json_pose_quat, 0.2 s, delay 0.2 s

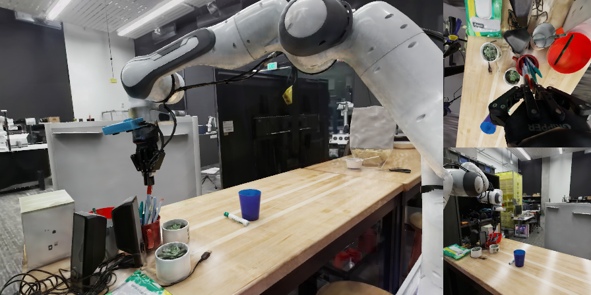R 633 273 188, -14 6 -99, 95 28 -12, 11. Camera -26 547 358, 76 -64 -12, -65 -76 -4
{"arm": {"position": [0.633, 0.273, 0.188], "rotation": [0.075, -0.602, -0.795, 0.019], "gripper": 0.011}}

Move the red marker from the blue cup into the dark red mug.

{"arm": {"position": [0.622, 0.286, 0.149], "rotation": [0.068, -0.606, -0.793, 0.016], "gripper": 0.000}}
